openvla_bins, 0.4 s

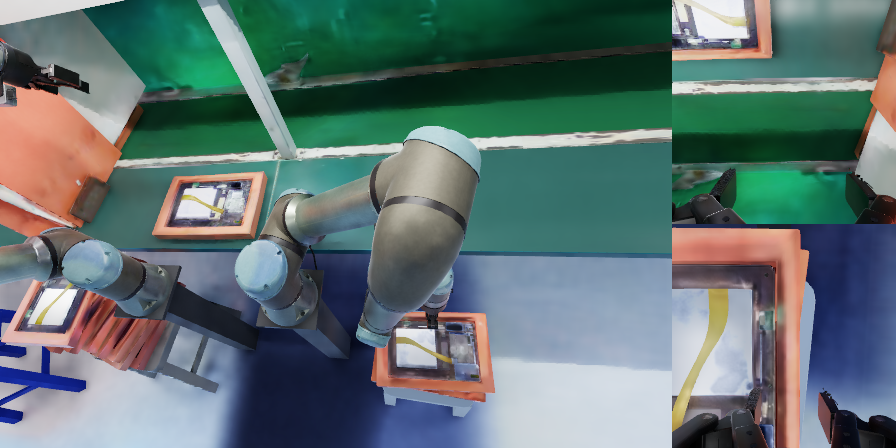R 283 262 1053, 19 48 86, 8 -88 47, 50. L -646 -329 866, 21 0 98, -98 -2 21, 88. Camera 1612, -19 -48 -86

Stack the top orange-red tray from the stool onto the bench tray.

133 140 149 128 127 127 147 128 128 128 128 128 128 255
